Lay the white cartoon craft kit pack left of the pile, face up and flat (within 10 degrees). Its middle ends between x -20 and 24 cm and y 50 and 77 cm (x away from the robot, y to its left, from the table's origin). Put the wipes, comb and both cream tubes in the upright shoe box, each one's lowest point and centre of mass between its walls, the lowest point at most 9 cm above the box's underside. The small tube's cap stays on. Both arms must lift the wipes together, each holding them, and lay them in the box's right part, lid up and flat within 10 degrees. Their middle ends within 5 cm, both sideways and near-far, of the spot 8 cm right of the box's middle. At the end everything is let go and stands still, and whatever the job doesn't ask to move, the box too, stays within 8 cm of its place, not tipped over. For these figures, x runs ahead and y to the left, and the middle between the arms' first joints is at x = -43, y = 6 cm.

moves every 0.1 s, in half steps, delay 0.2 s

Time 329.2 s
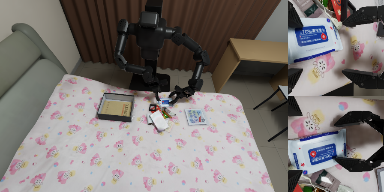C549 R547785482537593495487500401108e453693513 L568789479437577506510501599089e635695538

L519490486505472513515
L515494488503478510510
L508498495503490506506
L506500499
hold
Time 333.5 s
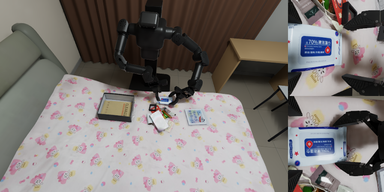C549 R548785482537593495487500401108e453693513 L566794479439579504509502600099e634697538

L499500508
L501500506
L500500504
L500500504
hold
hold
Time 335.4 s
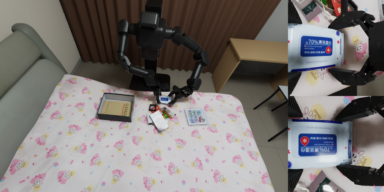C549 R549796483533595498487503401094e461695514 L566794481440580506512502599099e635695538

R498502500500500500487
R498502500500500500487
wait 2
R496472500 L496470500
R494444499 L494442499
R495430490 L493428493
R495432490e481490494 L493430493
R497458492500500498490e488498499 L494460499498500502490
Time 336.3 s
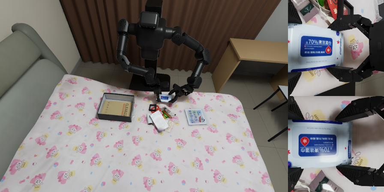C549 R548788484532595499488503401090e459693513 L566785481440580506511501599095e638691538

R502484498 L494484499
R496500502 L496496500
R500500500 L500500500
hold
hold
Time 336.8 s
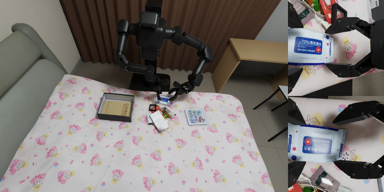C549 R548783483533594499488503401080e457692512 L565780481440580505512502599085e641686538

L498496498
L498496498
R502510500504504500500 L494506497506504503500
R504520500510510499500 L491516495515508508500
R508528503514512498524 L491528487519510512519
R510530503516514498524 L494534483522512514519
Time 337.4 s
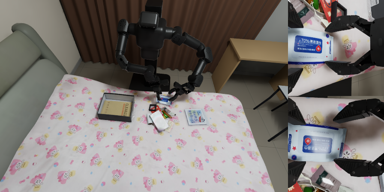C549 R548785482533594500484506401080e458693513 L564782482438577512515497599085e637690536

R506530503512510499522 L494534485515508510519
R505530506506506499512 L497534488509502505511
R501530506502502500505 L500532496504500502505
R501530510 L500532500
R499524508 L500526502
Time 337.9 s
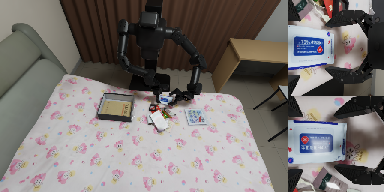C549 R549792483535594505477514404107e462695515 L563791480433570525522486597108e625703530

R501520508 L498520502
R502516504 L498514502
R503514506 L498512502
R501508506500500500474 L498508500500500500478
R500506504500500500474 L498504500500500500478
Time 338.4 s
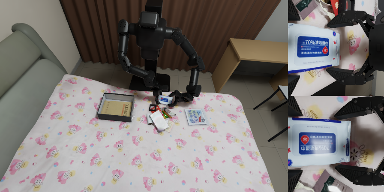C549 R549797483535594505477514404107e463697516 L563796481433570525522486597108e622705528

R500504502500500500478 L498502500500500500482
R495508507502500502487 L498500504502502502488
R493506507502500502488 L496500504502502502488
R493506507502500502488 L496500504500502500488
R493506507 L496500504
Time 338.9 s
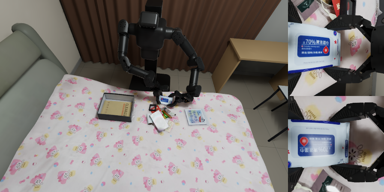C549 R550796483536593505477514404094e463697516 L563796480433570525522486597099e621706528

R493508507 L496500504
R493508507 L496500504
R493506507 L496500504
R493506507 L498500502
R493508507 L498500502
R493508507
R493508507
R493508507
R493508507
R493508507
R493500507500498502490 L496492502
R493492507498498502490 L496486504498500500490
R494488505 L498480502496498500490
R498484498494498499490 L502474496494498501490
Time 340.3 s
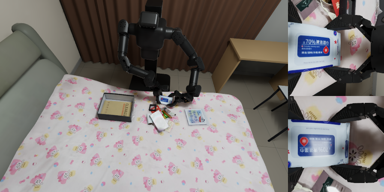C549 R549795485535594506478514404093e462697516 L563796481434570525522486596099e622705528

R497488494 L501480492
R496496496 L499490492
R496500496 L499494492
R498500496 L501494492
R498500496 L501494492
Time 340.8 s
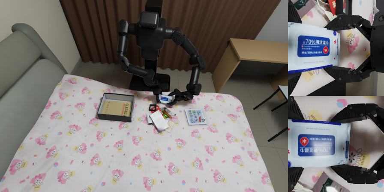C549 R549793485536593504479512403093e460697516 L563793482434571524522488597099e625703531

R498500496 L501494492
R498500496 L501494494
R498500496 L501496494
L500498496
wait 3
R488478497 L489476495
R477454494498500500490 L479452492498498498490
R468428487496498498490 L471426489496496496490
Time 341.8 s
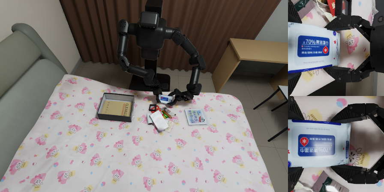C549 R548792485535593504479512403093e458696515 L562791481433571524522488597099e627701531

R462414488496496496490 L465412490494496497490
R458408482494496497490 L458408484492496497490
R454410481494496497490 L454410485494496497490
R438420470493494495490 L441420474492496497490
R425430458491492495490 L427430462489494495490
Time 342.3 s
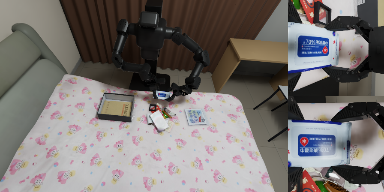C549 R537769480538593500482507402092e441687513 L550768477435574517517492598099e633695531

R412450445489492495490 L412448451487494493490
R403466438487492495490 L405464444487494493490
R395476443490492497490 L398474447489492495490
R393478443490494497490 L396478449489492495490
R390484450492494497490 L392484453489494495490
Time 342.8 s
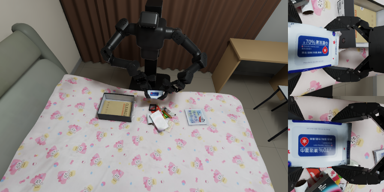C549 R516759468542591496489500401092e423677515 L530757466437578507511500599099e625698523

R389490456492494497490 L389488460491494495490e408536450
R386496466492496497490 L386496468492494497490e403532456
R382500473494496497490e444492556 L383500477494494497490
R383502477494496497490e454498555 L385504478494494497490
R385504476493496495490 L385506480493496495490
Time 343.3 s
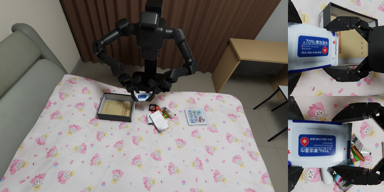C549 R486757457545589491495492400092e406669526 L501754456440580497505508600099e602706511

R385506478495496494490 L385508480495496494490
R383506479496496496490 L385506480495494494490
R389514480496496498490 L391516482493494495490
R395522479494498497490 L397524481493496495490
R416544487 L418548487
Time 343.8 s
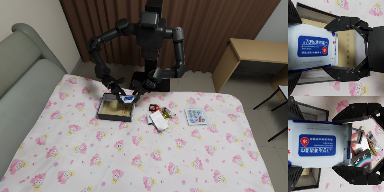C549 R456758451548587488500487401092e399669535 L470755451442581489501514599099e576707504

R433562491 L435566491
R453576497 L457582495
R464580500 L468586497e461482494
R480568500e542552479 L482574500e480474480
R492554499e540546482 L496560496
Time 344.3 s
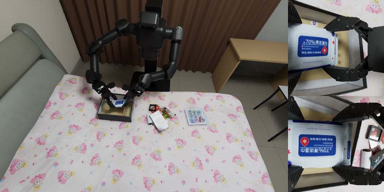C549 R438773449549586487500485401092e403675533 L452769449442581488501515599099e558703503

R498540498 L500546496
R500532498 L504540496
R504516496 L507522493496498496514
R508502495 L511510491495500494511e498500500
R506498497 L508506497498500496508
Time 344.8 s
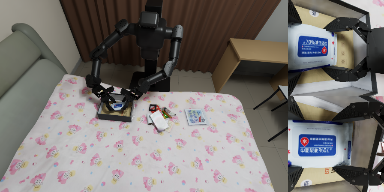C549 R436783449549586487500485401092e410683530 L450779449443581488500515599099e555696497

R508498497 L506508497500498498505
R508498499 L506508497
R510498499 L508508495
R508498499 L506506497
R504498500 L504506498
